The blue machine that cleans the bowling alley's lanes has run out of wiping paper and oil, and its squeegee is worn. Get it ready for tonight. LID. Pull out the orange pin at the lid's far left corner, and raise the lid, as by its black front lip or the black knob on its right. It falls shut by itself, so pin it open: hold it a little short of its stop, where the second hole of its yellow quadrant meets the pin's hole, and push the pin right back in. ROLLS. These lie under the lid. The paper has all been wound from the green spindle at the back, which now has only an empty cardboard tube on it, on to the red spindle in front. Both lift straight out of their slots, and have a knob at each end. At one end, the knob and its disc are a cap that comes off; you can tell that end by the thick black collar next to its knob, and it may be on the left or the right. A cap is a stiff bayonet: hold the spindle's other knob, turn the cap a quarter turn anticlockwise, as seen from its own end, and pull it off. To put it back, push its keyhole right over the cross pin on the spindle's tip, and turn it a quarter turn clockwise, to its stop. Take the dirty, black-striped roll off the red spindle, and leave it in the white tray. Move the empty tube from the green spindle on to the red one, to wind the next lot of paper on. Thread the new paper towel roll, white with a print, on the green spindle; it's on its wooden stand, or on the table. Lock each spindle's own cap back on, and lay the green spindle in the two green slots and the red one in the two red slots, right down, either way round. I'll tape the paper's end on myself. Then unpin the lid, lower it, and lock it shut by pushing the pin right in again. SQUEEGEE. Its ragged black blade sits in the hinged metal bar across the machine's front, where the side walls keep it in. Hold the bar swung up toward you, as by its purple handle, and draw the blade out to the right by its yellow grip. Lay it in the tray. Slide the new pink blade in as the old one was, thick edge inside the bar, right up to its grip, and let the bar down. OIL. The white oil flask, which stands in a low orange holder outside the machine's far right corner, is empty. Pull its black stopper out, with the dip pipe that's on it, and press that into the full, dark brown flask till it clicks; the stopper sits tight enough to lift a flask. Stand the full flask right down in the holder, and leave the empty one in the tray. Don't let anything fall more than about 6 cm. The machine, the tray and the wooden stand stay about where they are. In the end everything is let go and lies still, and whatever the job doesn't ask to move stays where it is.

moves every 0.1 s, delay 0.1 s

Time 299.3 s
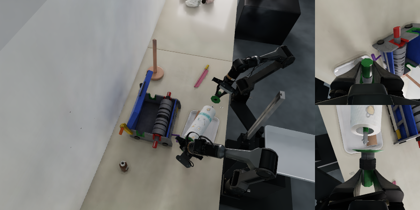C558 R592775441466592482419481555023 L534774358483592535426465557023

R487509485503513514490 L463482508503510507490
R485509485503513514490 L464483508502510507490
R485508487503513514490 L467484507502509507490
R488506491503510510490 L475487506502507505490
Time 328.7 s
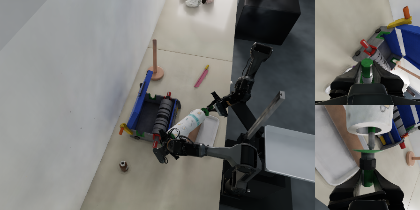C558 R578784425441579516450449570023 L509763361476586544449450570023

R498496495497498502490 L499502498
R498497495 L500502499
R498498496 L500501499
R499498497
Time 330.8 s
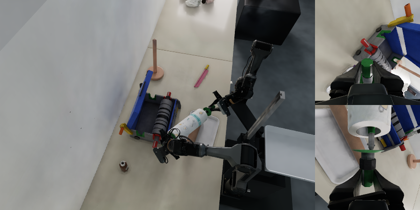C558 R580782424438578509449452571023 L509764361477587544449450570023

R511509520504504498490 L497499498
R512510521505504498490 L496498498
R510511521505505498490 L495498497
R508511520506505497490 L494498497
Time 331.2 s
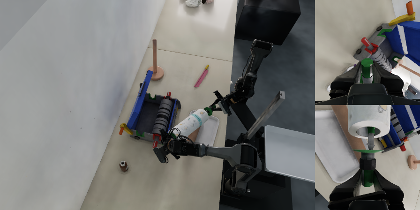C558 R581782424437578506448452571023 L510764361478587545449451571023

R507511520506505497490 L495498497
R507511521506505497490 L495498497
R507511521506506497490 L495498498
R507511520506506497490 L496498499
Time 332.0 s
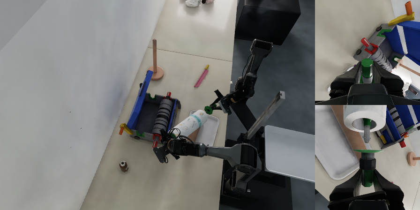C558 R583784428439578510449451571023 L510764361478587544450451571023

R501502503 L498499499
hold
hold
hold
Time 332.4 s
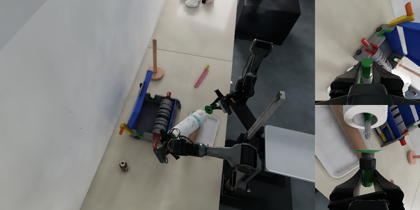C558 R583784429440579512450451571023 L510764361477587544450451571023

hold
hold
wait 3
R497501497500499501490
R495501495
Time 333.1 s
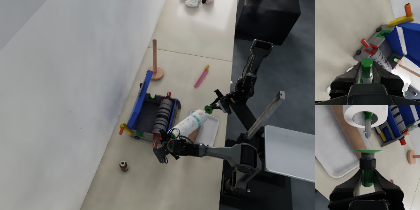C558 R583784429440579512450451571023 L509764361477587544450450571023

R493501494
R492500493500499502490
R491498491
R490497490
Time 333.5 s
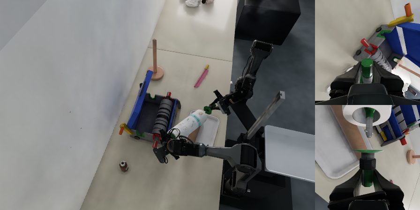C558 R582786429440579514449449569023 L509764361477587544450450571023

R490497489499500502490
R490497489
R492496491
R494496492498499502490
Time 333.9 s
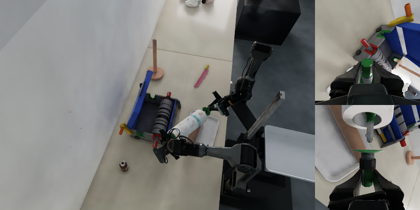C558 R580786428440578516450447569023 L509764361477587544450450571023

R496496493498499502490
R496496493498499502490
R496496493497499502490
R497496493497499502490
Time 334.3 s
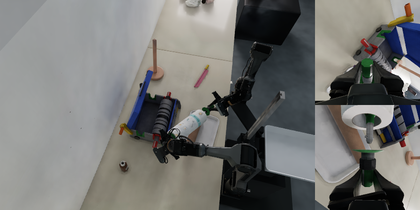C558 R580786428439578516450447568023 L509764361477587544450450571023

R497496494
R498497496
R499498498
R500499499
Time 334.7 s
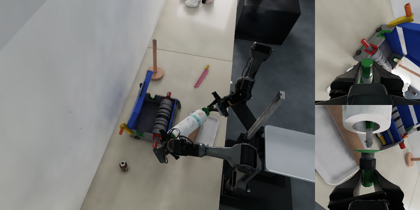C558 R579786426438577514450448569023 L509764361477587544450450571023

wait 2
R500498501
R500497502501501500490
R499497501
R499498500
R498499500
R497499499
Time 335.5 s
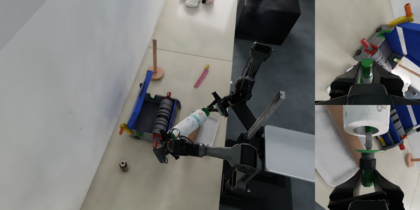C558 R578785425438577513451448570023 L509764361477587544450450571023

R496499498
R495499497501500499490
R495499497
R495499496
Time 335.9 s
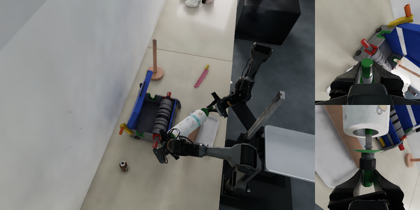C558 R577784425438577515451448570023 L509764361477587544449450571023

R495499495
R496500495
R498500497
R499501498
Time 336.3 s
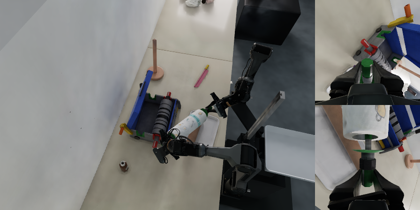C558 R576784423438577514451448570023 L509764361477587544449450570023

hold
hold
hold
hold
hold
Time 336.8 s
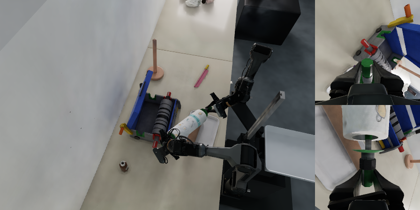C558 R575784423438577515451448570023 L509764361477587544449450571023

hold
hold
R498499498
R496498497
R495498495
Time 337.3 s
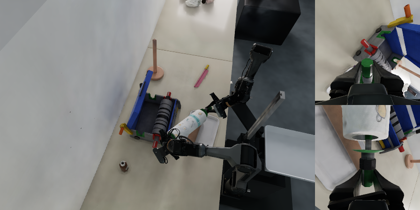C558 R575784423439578515451448569023 L509764360477587544449450570023

R495498494
R494497493 L502500501
R493495493 L502500502
R493494492 L503500503
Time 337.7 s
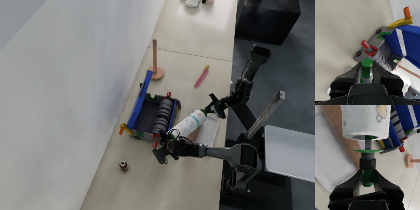C558 R574785423440578516451448570023 L508764360476587544449450570023

R492493491 L503500503
R492493490498499502490 L503500503
R491492489498498502490 L503500503
R493492488498498503490 L504501503
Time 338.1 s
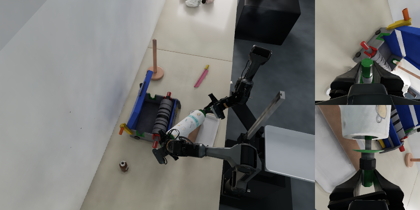C558 R573785423441579519452447570023 L508764359474586544450450570023

R494492489498497503490 L504501503
R494492489497497503490 L505501503
R494492489497497503490 L505501502
R494492489497497503490 L504501502
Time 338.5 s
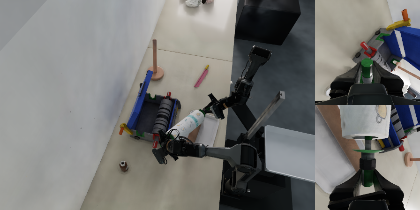C558 R573785423441579520452447570023 L507763359474586544450449570023

R494492489497497503490 L504501502
R495493490497497503490 L504501502
R497496494499497502490 L502501501
R500499498
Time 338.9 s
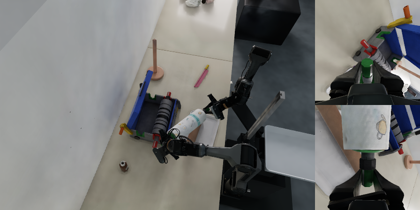C558 R571783421439578517452447570023 L509764360476586544449450570023

hold
hold
hold
hold
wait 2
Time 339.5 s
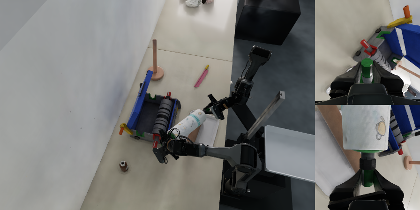C558 R571783421439577517451447569023 L509764360476586544450450571023

R500499500497500498490 L498500498501499502490
R500499499495499496490 L497499497502499503490
R501500499492498493490 L496498499504500506490
R502501500490497491490 L495497500506501507490
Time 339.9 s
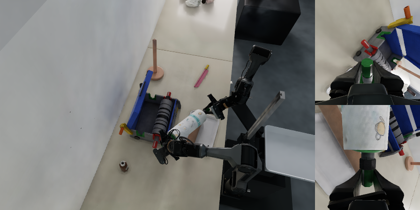C558 R571783420440579514450449570023 L509764360475586545449449570023

R503501499488497489490 L495497501507502509490
R505502497485497488490 L494494502507503511490
R506503496484498487490 L493492502507504512490
R507504494483499487490 L492489502506505514490
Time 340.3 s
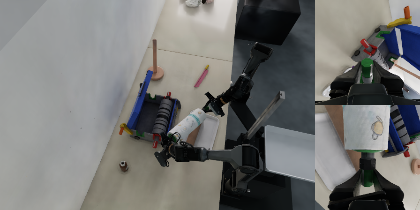C558 R571782422447585505441459569023 L510766360473582551449443565023

R507504493486500491490 L491488501503505513490
R506504492489501494490 L491487500501504511490
R505504494492503496490 L491488499500503509490
R505504494494503496490 L492490498499502508490
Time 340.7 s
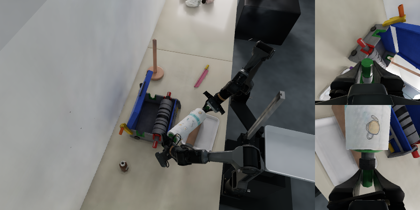C558 R571783422453588496437470572024 L510766361471577556454437563023

R505504495495502497490 L493491498499502507490
R505504495495502497490 L493491498499501507490
R504504496496502497490 L493492498499501506490
R504503498497502498490 L494494498499500505490
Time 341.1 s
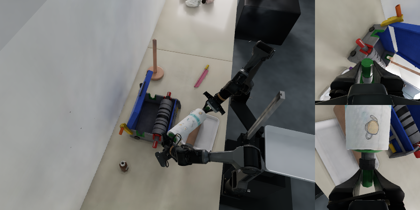C558 R572783421454589494437473573024 L509765361469577557456436563023

R503502500 L495496498499500503490
R502501501 L495497498
R501501502 L495498498
R501501502 L496498498
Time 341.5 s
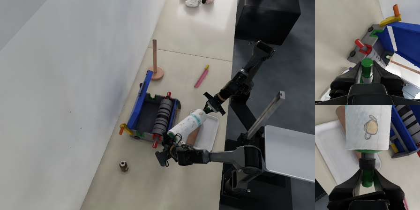C558 R572783420455589492438475574024 L509764361469576557458435564023

R501501502 L496498498
R501501502 L496499498
R501501502 L497499498
R501501502 L497499498
R501501502 L497500498
R501501502 L498500498
R501501502 L498500498
R501501502 L498501498
R501501502 L498501498
R501501502 L499501498
R501501502
R501501502500499498490 L499501499501500501490
R502501503498499496490 L499501500502500502490
R502501502495498494490 L499500500503501504490
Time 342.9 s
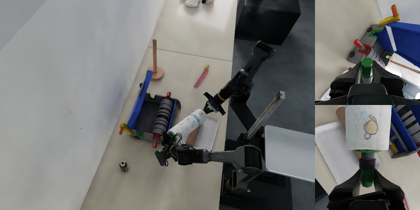C558 R572783420455589491438476575024 L509764361468576557459435564023

R502501501493497493490 L498500500504501505490
R502501500495498495490 L498498498503501505490
R501500499497499497490 L498497497502501504490
L498498497
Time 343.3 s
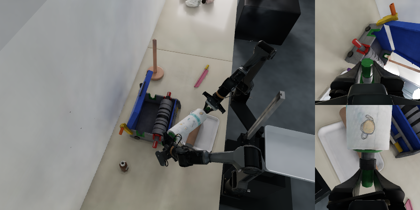C558 R573783420461591485435485575025 L509764362467573560462432562023

L499499497
L499499496
L499500496
L499500497
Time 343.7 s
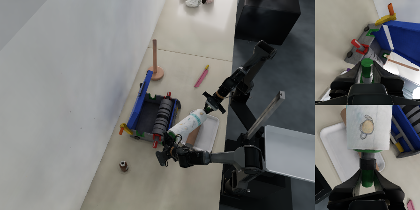C558 R573783420461591484435486575024 L509764362466572561463431562023

R501501501 L499500498
R501502501
R501502502
R501501502
R501501501
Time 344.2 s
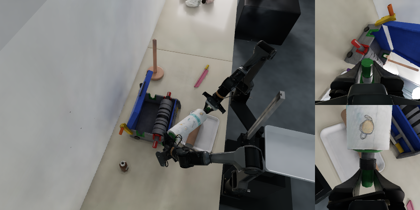C558 R573783419461591483435486575024 L509764362466572561463430561023

R501502501
R502503502506501503490 L500501500497499497490
R503503503511503507490 L502502500494499494490
R501503504516504512490 L502502500492497491490
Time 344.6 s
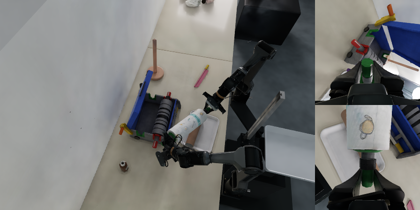C558 R573783419460590485436484575024 L509763362466572560463431562023

R498503507519504514490 L504504499490496488490
R497503509520505515490 L505506499490496486490
R498503509520506516490 L505508499490495485490
R497502512520505515490 L507511498491494483490
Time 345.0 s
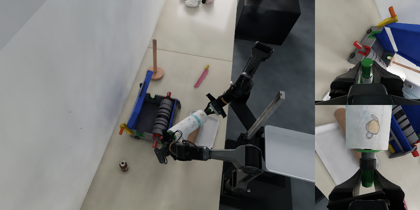C558 R573783417446584501446464576025 L507761362468580551461440570023

R496501515521504515490 L509513497492492482490
R496500515519503512490 L509512497493493484490
R497501514516504510490 L509510498494494486490
R499501513512503506490 L509509499496495488490
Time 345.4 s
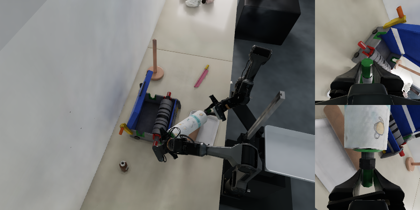C558 R573782418435575515453446570024 L507762361474586543454450573023

R500501512508502504490 L509508498498495489490
R501502511503500499490 L508507498501496493490
R502504511500499496490 L506506498503496495490
R503505512499499495490 L506507498503497496490
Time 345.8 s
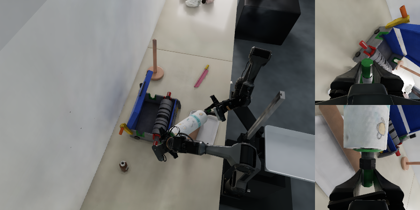C558 R573782419434574517454444569023 L508762361475587542452451573023

R506506511498499494490 L505505498503498497490
R507506510499499496490 L505503499502498497490
R507506510 L505503498502498497490
R506506510 L504503498501497497490
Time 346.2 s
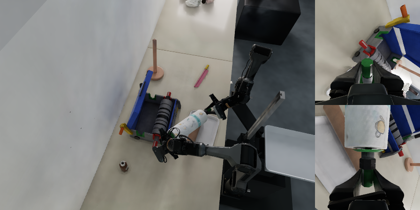C558 R573782419437577512450448570023 L508763361475586544452449572023

R505506510 L504503498501497497490
R504506509 L503502498500497497490
R504505509 L502502498500498497490
R503505508 L502501499500498498490
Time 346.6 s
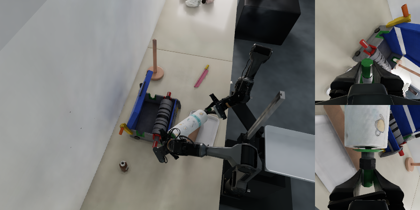C558 R574782420437577512450449570023 L509764361475586545452449571023

R503505508
R503504507
R502503505
R501502504
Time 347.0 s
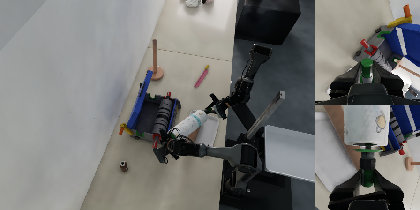C558 R574783421438577513450448569023 L509764361476587544450450571023

R500501503
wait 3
R498500499
R496499498
R494499496
